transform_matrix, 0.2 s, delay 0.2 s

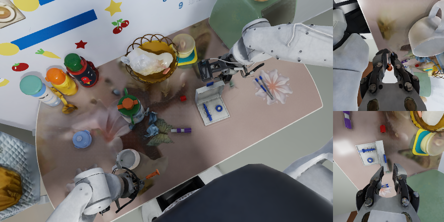R 394 -367 183, 17 24 -96, 94 -34 8, 25. L 215 109 113, -19 -28 -94, 98 -12 -16, 5. Camera 213 -20 914, 22 -14 -97, -54 -84 0
right matrix: 0.303 0.938 0.167 0.394 0.912 -0.337 0.236 -0.367 0.278 0.080 -0.957 0.183; gripper: 0.025
left matrix: 0.070 0.980 -0.187 0.215 0.951 -0.122 -0.283 0.109 -0.300 -0.158 -0.941 0.113; gripper: 0.005

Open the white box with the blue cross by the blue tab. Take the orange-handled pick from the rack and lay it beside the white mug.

right matrix: 0.285 0.950 0.131 0.394 0.923 -0.308 0.231 -0.366 0.259 0.055 -0.964 0.174; gripper: 0.024
left matrix: -0.065 0.954 -0.292 0.189 0.964 -0.015 -0.265 0.095 -0.257 -0.298 -0.919 0.074; gripper: 0.000
